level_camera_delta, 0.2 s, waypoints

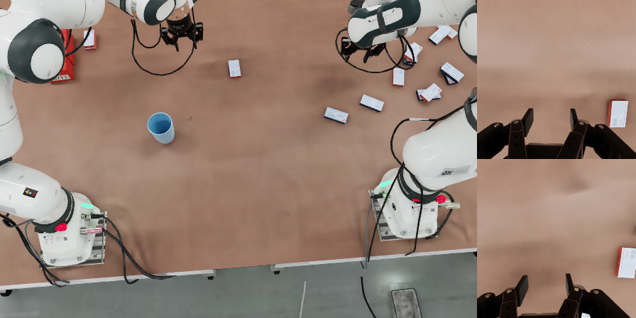R 389 1091 755, 0 100 -2, 100 -1 -7, 58. L -190 1080 802, 4 100 -1, 99 -4 12, 59. Camera 1184, -1 94 34, 100 1 0

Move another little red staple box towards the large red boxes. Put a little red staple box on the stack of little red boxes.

R548508491503504500499 L540518503501499505499
